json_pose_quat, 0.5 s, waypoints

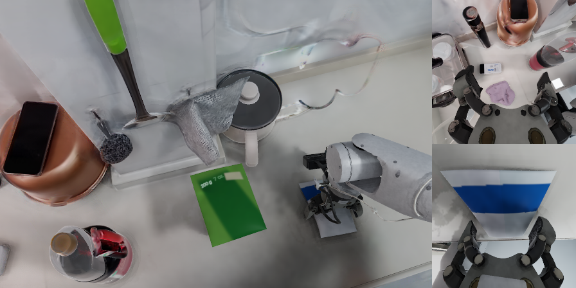R 328 -334 4, -21 2 -98, -12 -99 0, 116. L 355 446 303, 74 -30 -60, -38 -93 -1, 121. Camera 234 -10 866, 38 -11 -92, -28 -96 0
{"right": {"position": [0.328, -0.334, 0.004], "rotation": [0.005, -0.993, 0.060, 0.106], "gripper": 0.116}, "left": {"position": [0.355, 0.446, 0.303], "rotation": [0.083, 0.876, -0.175, 0.441], "gripper": 0.121}}

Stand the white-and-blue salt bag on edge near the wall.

{"right": {"position": [0.329, -0.333, 0.004], "rotation": [0.005, -0.993, 0.058, 0.106], "gripper": 0.091}}
